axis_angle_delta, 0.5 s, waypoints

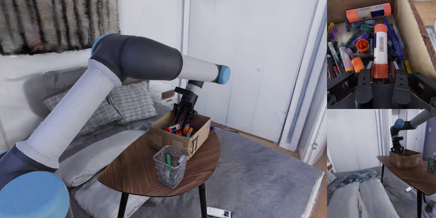R 679 72 69, -53 9 -85, 17 99 0, 34. Camera -88 -359 544, 75 51 -42, 57 -82 1

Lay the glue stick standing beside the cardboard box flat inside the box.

position: 0.1 0.0 0.3; rotation: -0.42 -0.48 0.77 0.3
